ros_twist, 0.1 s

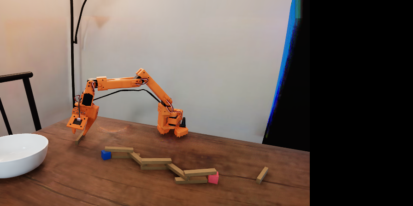R 150 -264 29, 9 -18 -98, -29 94 -19, 23. Camera 635 88 275, -94 -23 -24, -26 96 8

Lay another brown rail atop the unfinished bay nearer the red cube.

twist: {linear: {x: -0.002, y: -0.001, z: -0.013}, angular: {x: 0.00, y: 0.00, z: 0.00}}
gripper: {position: 0.023}
